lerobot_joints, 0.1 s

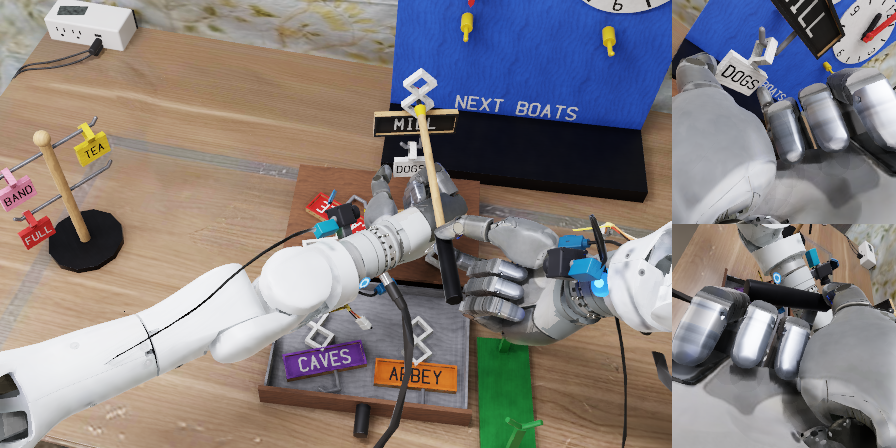R joints 4 -69 -69 -123 149 -27 -49, 506 -30 253, 26 96 -8, 6 7 100, 12, tips -39 -149 230, -39 -171 232, -15 -140 134, 6 -140 130, 26 -146 123. L joints 19 32 64 -84 150 -3 -3, 698 21 132, 97 25 0, 25 -97 0, 51, tips -46 141 226, -46 204 228, -16 156 126, 5 157 121, 24 162 112. Camera 36 -18 883, 59 12 -80, 20 -98 0
{"right_j1.pos": 4.5, "right_j2.pos": -69.2, "right_j3.pos": -69.2, "right_j4.pos": -122.7, "right_j5.pos": 148.6, "right_j6.pos": -26.6, "right_j7.pos": -48.8, "right_grip.pos": 13, "right_thumb_x.pos": -38.9, "right_thumb_y.pos": -148.9, "right_thumb_z.pos": 230.4, "right_index_x.pos": -38.8, "right_index_y.pos": -170.7, "right_index_z.pos": 231.6, "right_middle_x.pos": -14.9, "right_middle_y.pos": -140.0, "right_middle_z.pos": 133.9, "right_ring_x.pos": 6.0, "right_ring_y.pos": -140.3, "right_ring_z.pos": 130.1, "right_little_x.pos": 25.6, "right_little_y.pos": -145.5, "right_little_z.pos": 122.6, "left_j1.pos": 18.7, "left_j2.pos": 31.6, "left_j3.pos": 64.1, "left_j4.pos": -84.4, "left_j5.pos": 149.7, "left_j6.pos": -2.8, "left_j7.pos": -3.3, "left_grip.pos": 54, "left_thumb_x.pos": -46.4, "left_thumb_y.pos": 140.7, "left_thumb_z.pos": 226.4, "left_index_x.pos": -46.4, "left_index_y.pos": 203.7, "left_index_z.pos": 227.6, "left_middle_x.pos": -16.0, "left_middle_y.pos": 156.0, "left_middle_z.pos": 126.1, "left_ring_x.pos": 4.9, "left_ring_y.pos": 156.7, "left_ring_z.pos": 121.3, "left_little_x.pos": 23.9, "left_little_y.pos": 162.1, "left_little_z.pos": 112.1}

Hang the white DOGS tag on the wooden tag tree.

{"right_j1.pos": 4.5, "right_j2.pos": -69.2, "right_j3.pos": -69.2, "right_j4.pos": -122.7, "right_j5.pos": 148.6, "right_j6.pos": -26.6, "right_j7.pos": -48.8, "right_grip.pos": 0, "right_thumb_x.pos": -39.1, "right_thumb_y.pos": -148.3, "right_thumb_z.pos": 230.7, "right_index_x.pos": -38.7, "right_index_y.pos": -170.5, "right_index_z.pos": 231.6, "right_middle_x.pos": -14.9, "right_middle_y.pos": -140.0, "right_middle_z.pos": 133.9, "right_ring_x.pos": 6.0, "right_ring_y.pos": -140.2, "right_ring_z.pos": 130.2, "right_little_x.pos": 25.6, "right_little_y.pos": -145.5, "right_little_z.pos": 122.6, "left_j1.pos": 18.6, "left_j2.pos": 31.6, "left_j3.pos": 64.1, "left_j4.pos": -84.4, "left_j5.pos": 149.7, "left_j6.pos": -2.8, "left_j7.pos": -3.3, "left_grip.pos": 55, "left_thumb_x.pos": -46.2, "left_thumb_y.pos": 141.2, "left_thumb_z.pos": 226.4, "left_index_x.pos": -46.0, "left_index_y.pos": 202.9, "left_index_z.pos": 227.5, "left_middle_x.pos": -16.0, "left_middle_y.pos": 156.0, "left_middle_z.pos": 126.1, "left_ring_x.pos": 4.9, "left_ring_y.pos": 156.7, "left_ring_z.pos": 121.3, "left_little_x.pos": 23.9, "left_little_y.pos": 162.1, "left_little_z.pos": 112.1}
